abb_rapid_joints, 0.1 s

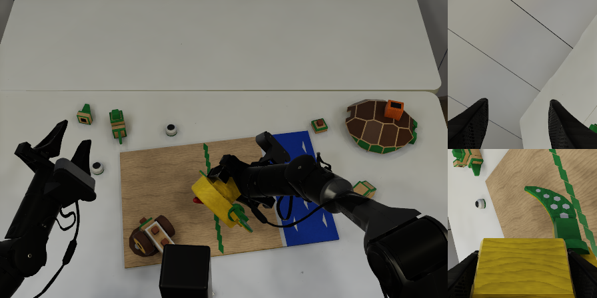R joints 30 102 -61 65 26 -2, 338 -2 146, 34 66 -67, -22 -64 -74, 60. L joints -20 44 -27 -36 -18 91, 288 248 348, 99 -16 3, -7 -57 -82, 45. Camera -239 -34 1082, 58 3 -82, 6 -100 0
T_ROB_R: MoveAbsJ [30.1,102.0,-60.9,65.5,26.3,-1.6], vmax, fine, tool0;
T_ROB_R: g_MoveTo 59.7;
T_ROB_L: MoveAbsJ [-20.4,43.6,-27.1,-36.1,-18.0,90.9], vmax, fine, tool0;
T_ROB_L: g_MoveTo 45.4;

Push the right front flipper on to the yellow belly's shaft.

T_ROB_R: MoveAbsJ [32.9,100.0,-56.0,61.0,14.0,-3.5], vmax, fine, tool0;
T_ROB_R: g_MoveTo 19.2;
T_ROB_L: MoveAbsJ [-13.1,44.7,-28.2,-16.2,-22.8,71.1], vmax, fine, tool0;
T_ROB_L: g_MoveTo 46.2;
